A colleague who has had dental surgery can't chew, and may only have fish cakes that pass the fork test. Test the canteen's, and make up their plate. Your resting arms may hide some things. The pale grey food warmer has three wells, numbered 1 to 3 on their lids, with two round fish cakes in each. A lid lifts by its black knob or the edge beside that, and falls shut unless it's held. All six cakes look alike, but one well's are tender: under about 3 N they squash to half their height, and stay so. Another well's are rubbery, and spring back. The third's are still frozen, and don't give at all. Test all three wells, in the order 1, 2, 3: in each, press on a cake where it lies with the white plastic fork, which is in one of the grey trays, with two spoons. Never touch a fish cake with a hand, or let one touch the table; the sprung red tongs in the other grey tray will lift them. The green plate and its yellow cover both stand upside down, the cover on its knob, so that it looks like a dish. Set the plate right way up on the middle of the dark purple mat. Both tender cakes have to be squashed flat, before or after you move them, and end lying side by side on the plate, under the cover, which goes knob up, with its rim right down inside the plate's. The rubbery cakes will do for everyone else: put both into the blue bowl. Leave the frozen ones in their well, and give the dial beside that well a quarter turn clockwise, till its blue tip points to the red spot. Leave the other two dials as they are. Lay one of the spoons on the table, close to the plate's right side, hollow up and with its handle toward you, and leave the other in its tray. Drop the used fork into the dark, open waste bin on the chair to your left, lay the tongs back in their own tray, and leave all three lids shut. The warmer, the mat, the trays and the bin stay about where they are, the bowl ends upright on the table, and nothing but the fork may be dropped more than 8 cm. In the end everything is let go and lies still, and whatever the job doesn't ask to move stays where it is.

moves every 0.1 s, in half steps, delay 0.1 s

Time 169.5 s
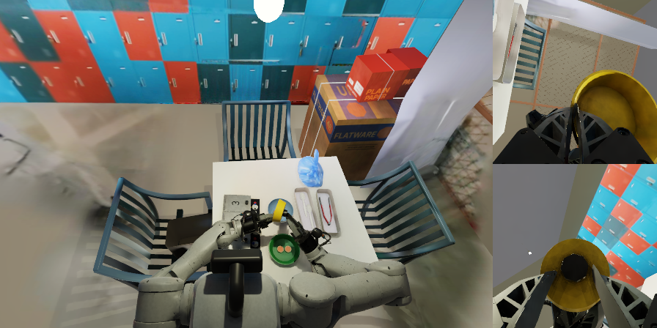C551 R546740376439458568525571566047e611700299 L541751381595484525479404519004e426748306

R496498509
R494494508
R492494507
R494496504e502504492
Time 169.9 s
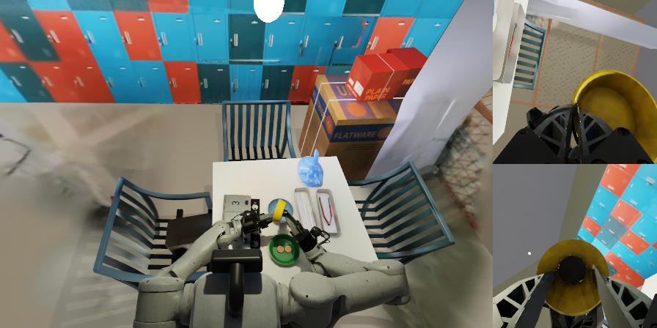C551 R545740378440458568525571566047e611701300 L541751381595484525479404519004e426748306

Re502504490
R503502499498500499460
R503502499498500499460
R502500501500500500466
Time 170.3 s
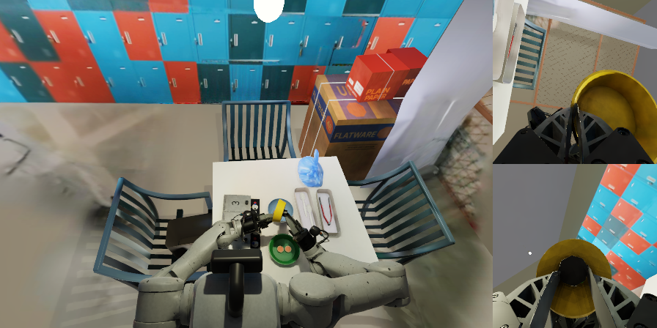C551 R544740378439458568525571566032e611701299 L541751381595484525479404519004e426748306

R502500501500500500468
R502500501500500500468
R502500501500500500468
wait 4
L500500500500500500521
L500500500500500500521
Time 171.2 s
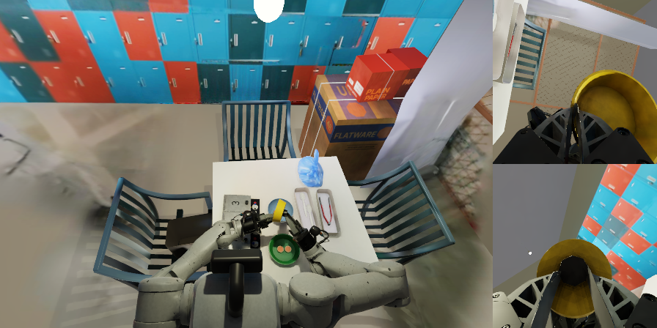C551 R545740378439458568525571566032e611701299 L541751380595484525479404519008e426748306

L500500500500500500516
hold
hold
hold
